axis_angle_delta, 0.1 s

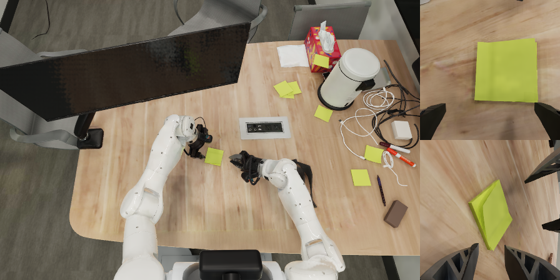R 483 -70 51, 41 72 -56, 40 40 82, 22. L 532 58 62, 3 -38 -93, -97 20 -11, 80. Camera 67 49 1164, 42 -1 -91, 0 -100 1

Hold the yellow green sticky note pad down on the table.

right position: 0.3 0.4 -0.4; rotation: -0.45 0.89 0.02 2.2; gripper: 2.1
left position: 0.1 -0.1 -0.6; rotation: 0.54 0.80 -0.27 3.7
